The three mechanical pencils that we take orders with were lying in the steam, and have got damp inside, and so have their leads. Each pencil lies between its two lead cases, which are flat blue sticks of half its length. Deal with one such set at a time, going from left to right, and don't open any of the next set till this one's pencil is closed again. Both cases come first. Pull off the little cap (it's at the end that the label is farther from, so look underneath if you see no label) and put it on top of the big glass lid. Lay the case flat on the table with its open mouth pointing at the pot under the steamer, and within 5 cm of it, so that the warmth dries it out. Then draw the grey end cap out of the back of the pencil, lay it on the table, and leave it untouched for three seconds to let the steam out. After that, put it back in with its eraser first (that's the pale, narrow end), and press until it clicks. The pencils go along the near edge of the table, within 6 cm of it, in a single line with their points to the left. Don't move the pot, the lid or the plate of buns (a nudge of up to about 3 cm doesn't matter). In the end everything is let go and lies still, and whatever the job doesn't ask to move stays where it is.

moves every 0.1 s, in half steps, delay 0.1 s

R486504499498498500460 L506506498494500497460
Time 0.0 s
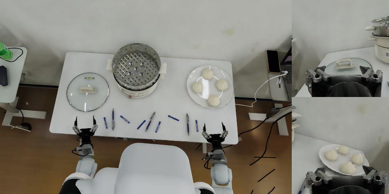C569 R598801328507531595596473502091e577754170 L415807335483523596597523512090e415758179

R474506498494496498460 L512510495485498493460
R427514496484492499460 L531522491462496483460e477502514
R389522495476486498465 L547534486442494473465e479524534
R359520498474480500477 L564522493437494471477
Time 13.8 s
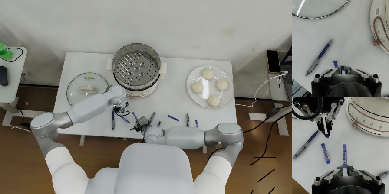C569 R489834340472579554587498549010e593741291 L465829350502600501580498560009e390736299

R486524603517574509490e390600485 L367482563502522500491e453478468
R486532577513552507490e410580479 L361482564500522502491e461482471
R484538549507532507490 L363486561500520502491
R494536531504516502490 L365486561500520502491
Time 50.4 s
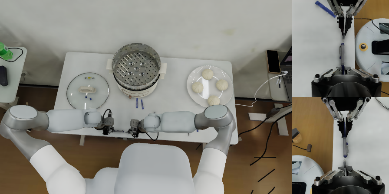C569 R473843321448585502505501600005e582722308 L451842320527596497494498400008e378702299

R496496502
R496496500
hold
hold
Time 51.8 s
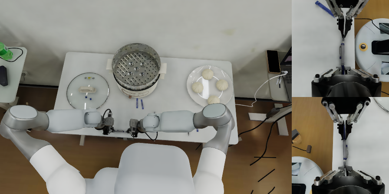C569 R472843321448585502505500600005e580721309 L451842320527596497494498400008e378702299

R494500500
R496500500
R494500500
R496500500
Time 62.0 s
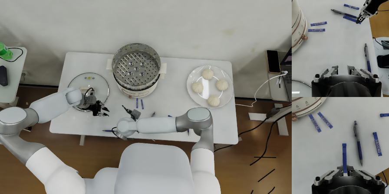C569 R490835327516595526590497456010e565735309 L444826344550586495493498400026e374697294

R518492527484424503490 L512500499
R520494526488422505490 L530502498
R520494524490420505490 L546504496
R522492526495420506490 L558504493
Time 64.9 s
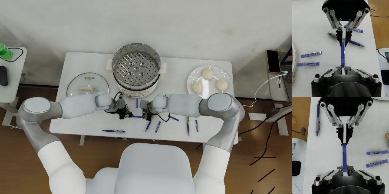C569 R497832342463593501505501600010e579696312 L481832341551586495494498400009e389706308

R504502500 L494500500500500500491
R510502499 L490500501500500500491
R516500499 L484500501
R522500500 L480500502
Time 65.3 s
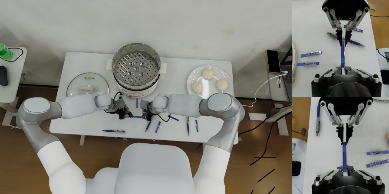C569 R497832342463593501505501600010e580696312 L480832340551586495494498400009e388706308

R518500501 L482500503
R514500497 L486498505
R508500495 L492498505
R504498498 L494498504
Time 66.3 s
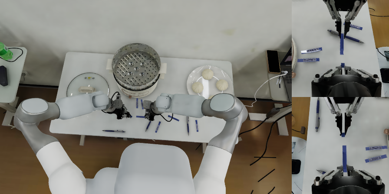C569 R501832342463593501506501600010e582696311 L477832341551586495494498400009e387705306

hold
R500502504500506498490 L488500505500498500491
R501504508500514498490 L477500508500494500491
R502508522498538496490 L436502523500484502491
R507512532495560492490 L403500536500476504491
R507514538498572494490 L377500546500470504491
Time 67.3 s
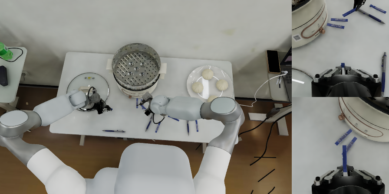C569 R505835355478595524573499568010e583706310 L443831353548587510523498403009e372705291

R501522534504566506490 L370502549500468498491
R500526526502544504490 L371504547502468498491e474516458
R492530519502522504490 L371506545502468498491e479522464
R493530517502510502490 L408516530500478498491
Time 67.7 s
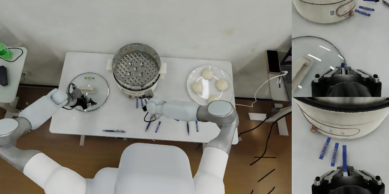C569 R505839362487593535594501534010e581715309 L415832363546586522546498411009e367706283

R493528513 L442522521500486500491
R493518509 L479528508500494500491
R494510502 L496530502
R496504498498498500514 L504522500
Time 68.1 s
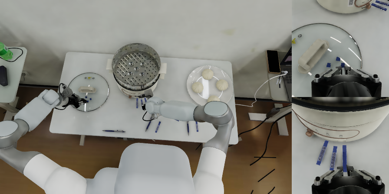C569 R505843364488593535595500532010e579718310 L408835366544586525552499414009e366709282

R498504498498498500513 L504514500
R500502500500500500511 L502508500500500500514
L504506500500500500514
L504504500500500500512
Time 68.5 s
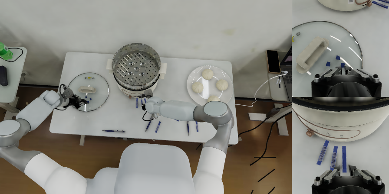C569 R504843364487593535595501533021e579718310 L407838366544586525552499414014e367710283

L504502500
L504502500
L504502500
L504502500
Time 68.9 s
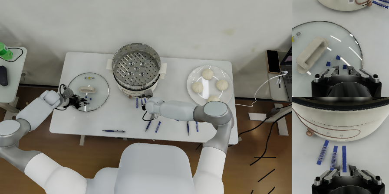C569 R504843364487593535595501533021e579718310 L408838366544586525552499414022e367710283

hold
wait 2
R500492500 L500492500
R500482500 L500482500
R502468494500504500500 L508466497
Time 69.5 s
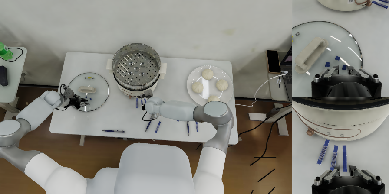C569 R504843363487593534594501533021e579718310 L408837365544586525552498414022e367710283

R507458487502508500500 L516456495500504500500
R516466449504524498505 L557462481500516500505
R525478412506540498505 L590472471500526502505
R526494373506546500500e541558464 L621482456498532502500
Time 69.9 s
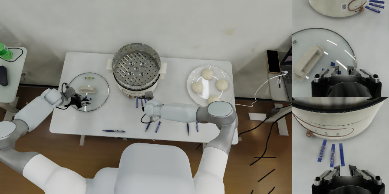C569 R507836358494592539598498520024e583717308 L414831363544587522546499411024e366707282

R529504359508548499500e533576459 L631484455498534500500e511508517
R528510349508550503500 L633486453500534500500e514514521
R526508349510550503500 L632488451500534498500
R524508372508542501500 L634490447500536498500
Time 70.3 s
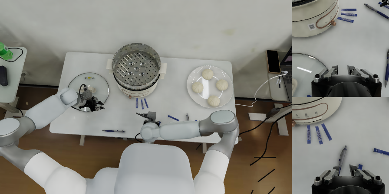C569 R513835333510588547598498482026e587728303 L439829355547588511524499403026e369707286

R513508389508532501500 L630490449500536498500
R505504435506516502500 L621488454500532496500
R497506464e499524488 L613490457500530496500e533524537
R500502494e507516487 L574492472500520498500e522522520
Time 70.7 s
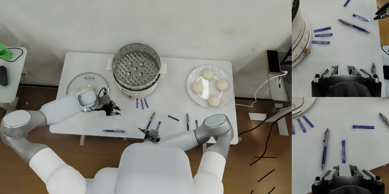C569 R516836316519585549593500464026e584736301 L464827345550587499501499400026e375709294

R504502496 L545496480500512498500
L511500493
L506500496
hold
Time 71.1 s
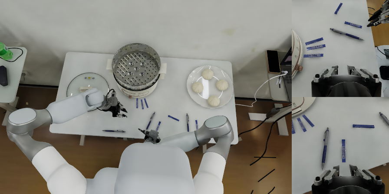C569 R516836315519585549593500464026e585737300 L472826343550586496493499400026e378712297

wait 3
R503506510
R506512520
R513524533
R517532539
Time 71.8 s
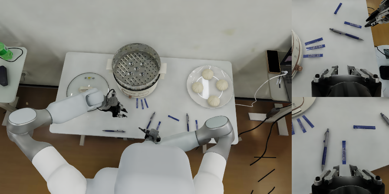C569 R517837318518585549593501464026e586738299 L472826342550586495493499400026e378712297

R519534531e514520481
R514530521e510522481
R507522507
R502512504
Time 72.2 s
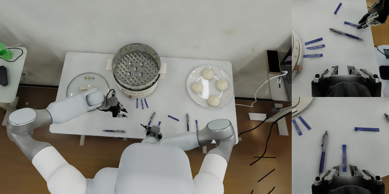C569 R519843323519585549593500464026e588740296 L472826342550586495493499400026e378712297

R500506500500502500473
R500504500500502500473
R498502500500500500483
R498502500500500500490
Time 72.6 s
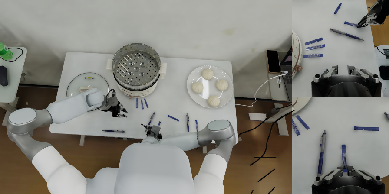C569 R520844323519585548593500463010e588741296 L472826342550586495493499400026e378712297

R498488502500500500490
R498474500500500500490
R498454504498492500490
R503444508494484500490e532460501
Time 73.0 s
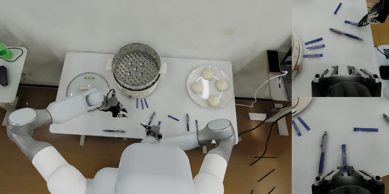C569 R519840322518586548594499465010e590737296 L472826342550586495493499400026e378712297

R512456521486460499490e558438493
R516474529478438498490
R531484536480428498490 L514500499
R533486539484424499490 L528502498
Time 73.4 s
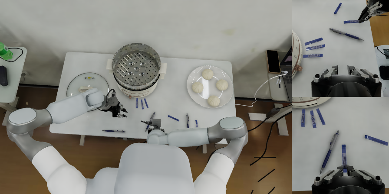C569 R518835324503592540600497501010e598727295 L472826342550586495493499400026e378712298

R539488539488424501490 L554502496
R540488543492424503490e552432470 L568506494
R540490543497422506490e542440472 L578506494
R537492539499422510490 L576506494
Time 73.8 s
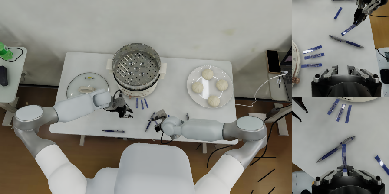C569 R521833329479594526582503558010e608712292 L483827342550587495493499400026e383714302

R541494539505422512490 L576506496e538530525
R539496539509420513490 L576506498e542532523
R539498537513424515490e495460508 L574506498
R537498535515430517490 L568506498
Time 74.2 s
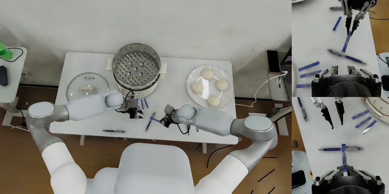C569 R525832335457589510535506593010e611703290 L498828340550586495493499400026e392719308

R524500524511452511490 L546506498
R520502518508476503490 L526504500
R504500506504490504490 L506504503
L502502504
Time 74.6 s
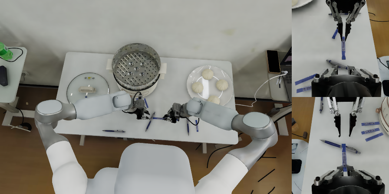C569 R529832340448585503506500600010e610701291 L507828340550586495492499400026e397722311

L498502504
hold
hold
hold
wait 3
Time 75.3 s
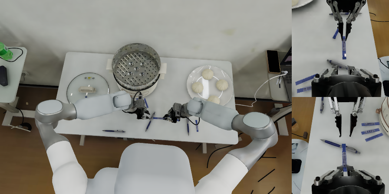C569 R529832340447585503505500600010e610701291 L507829340550586495493499400026e398722311

L504502500
L506502500
L514506499
L518512501
L522514498
L518514499e523494514
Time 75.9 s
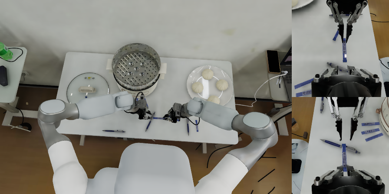C569 R529832340447585503505500600010e610701291 L510830340550586495493499400026e400723312

L512506499e517488513
hold
L498498506500500500473
L500500502500500500473
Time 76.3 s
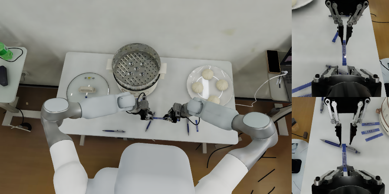C569 R529832340447585503505500600010e610701291 L512832340550586495493498400022e403722314

L500500502500500500483
Le507482507
R504500502 L496500500e505480508
R508500501 L488500503
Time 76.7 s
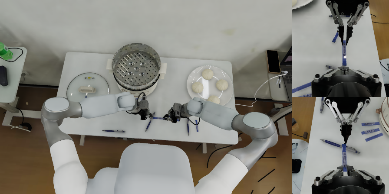C569 R529832340447585503505500600010e610701291 L512832340550586495493498400000e403721314

R514500501 L484500501
R518498499 L482500501
R516498501 L484500501
R512498503 L488500499
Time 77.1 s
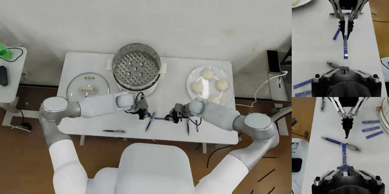C569 R532832339447585502505501600010e611701290 L509832340550586495493499400000e402720314

R504498504 L494500498
R502498504 Le502488504
R500496504 Le502488504
R500496502
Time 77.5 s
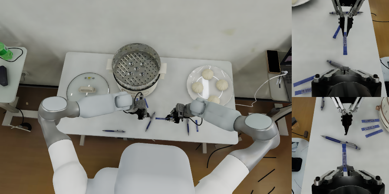C569 R533832339447585502505501600010e611701290 L508832340550586495493498400000e402719314

R500496502
R500498502
hold
hold
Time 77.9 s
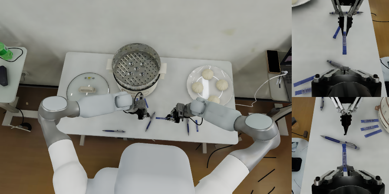C569 R533832340447585503505500600010e611700290 L508832340550586495493498400000e402718314

L500500500500500500527
L500500500500500500527
L500500500500500500522
L500500500500500500507
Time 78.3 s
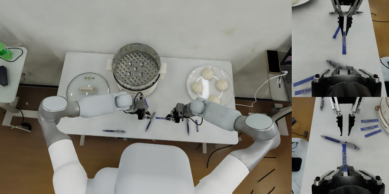C569 R533832340447585503505500600010e611700290 L508832340550586495493498400023e402718314

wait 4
R498500500 L498496500
R496500500 L496492500
R488500499 L492486501
R480500500 L488484501
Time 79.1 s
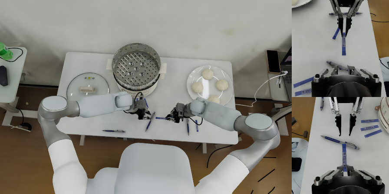C569 R533832340448585502505500600010e611700290 L508830340551586495493498400026e401717314

R478500502 L490488501
R482502501 L494494500
R490502499 L496498500
R494502498 L496500500e500490502
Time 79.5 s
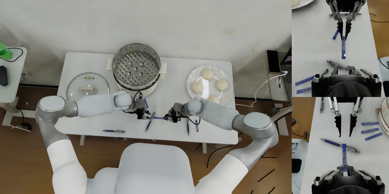C569 R529832340448585502505500600010e610701291 L507829340551586495493499400026e400716314

L496500500e500490502
hold
hold
hold
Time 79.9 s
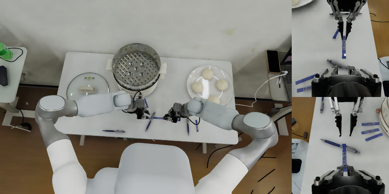C569 R529832340447585503505500600010e610701291 L507829340550586495493498400026e401716314

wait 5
L502500500
L506502500
L518508497
L526512494
L527516492
L523514492
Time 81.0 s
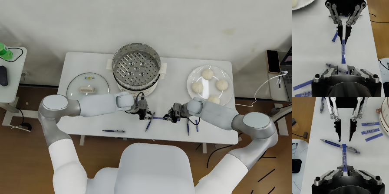C569 R529832340447585503505500600010e610701291 L511830339551586495493499400026e403716315

L514510497
L506506498
L500504502500498500473e508488505
L498504500500498500473e509486507
